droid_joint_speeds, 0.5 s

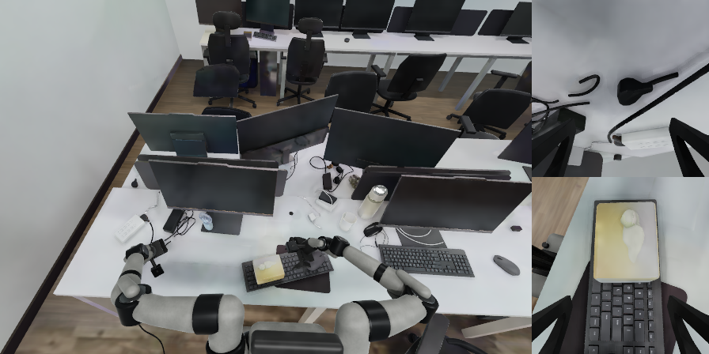R joints -44 61 -59 -118 15 12 -59, 358 -48 144, -19 60 -78, 95 30 0, 89. L joints -43 75 -60 -66 -74 -29 -8, 373 594 75, 36 24 -90, -58 81 -2, 85. Camera -50 76 1176, 64 1 -77, 5 -100 3

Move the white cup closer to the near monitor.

[0.00, 0.00, 0.00, 0.00, 0.00, 0.00, 0.00, 0.00, 0.01, -0.01, 0.04, 0.04, -0.02, -0.03, 0.02, 0.04]
